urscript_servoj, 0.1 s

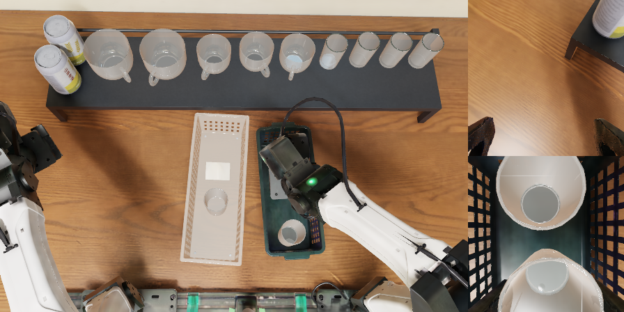R joints 39 87 51 -36 15 31, 276 -94 82, 38 -2 -93, 7 -100 5, 53. L joints 30 70 61 -40 0 0, 290 427 220, 54 33 -77, 52 -85 0, 70. Camera 45 52 928, 31 -2 -95, 0 -100 3
servoj([0.6738, 1.5174, 0.8925, -0.6278, 0.2547, 0.5415]) # right
rq_move(108) # right
servoj([0.5277, 1.2301, 1.0707, -0.7039, 0.0072, -0.0026]) # left
rq_move(61) # left

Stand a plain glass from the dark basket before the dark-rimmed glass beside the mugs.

servoj([0.6290, 1.4388, 1.1157, -0.8436, 0.2218, 0.4872]) # right
rq_move(146) # right
rq_move(57) # left
